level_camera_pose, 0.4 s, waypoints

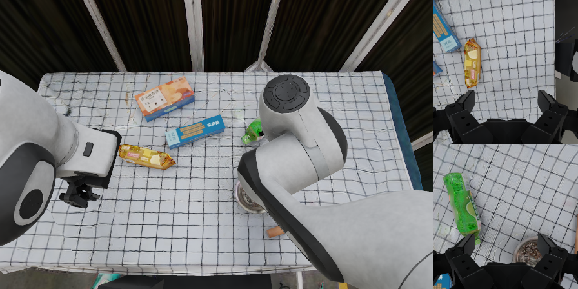R 182 651 259, 22 97 14, 39 4 -92, 85. L -240 535 137, -1 100 2, -13 1 -99, 85. Camera 852, 1 93 36, 100 -1 0
R545663315522597514539504408085 L440634284499600502487501401085

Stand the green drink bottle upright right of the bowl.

R536684342531591526564500423085
